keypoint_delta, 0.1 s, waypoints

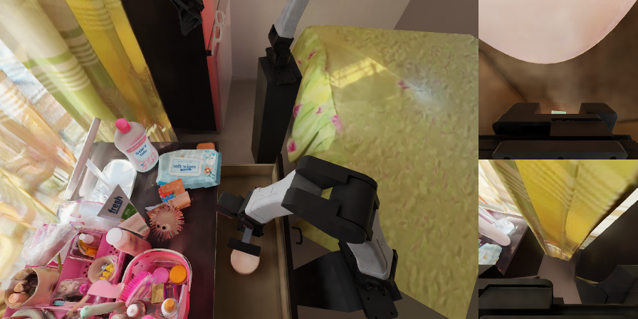R -167 486 729, -71 69 -16, -22 0 98, 74. L 59 808 268, 8 97 25, -96 1 29, 21. Camera 714, 0 88 47, 100 0 0

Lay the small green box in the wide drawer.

R500500500500501500500501500 L500504501507497505489499510
